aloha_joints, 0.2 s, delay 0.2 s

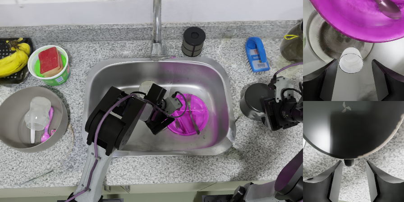R joints -36 91 57 -40 -19 -49, 267 -386 221, 40 11 -91, 28 -96 0, 42. L joints -30 134 65 -1 12 28, 338 10 31, 18 -35 -92, -87 -49 1, 62. Camera -4 37 1024, 41 -1 -91, -3 -100 0
[-0.526, 2.332, 1.139, -0.026, 0.213, 0.489, 0.71, -0.627, 1.591, 0.994, -0.690, -0.337, -0.858, 0.48]

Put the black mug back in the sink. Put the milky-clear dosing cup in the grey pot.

[-0.514, 2.367, 1.140, 0.011, 0.217, 0.500, 0.70, -0.617, 1.622, 0.937, -0.626, -0.332, -0.849, 0.48]
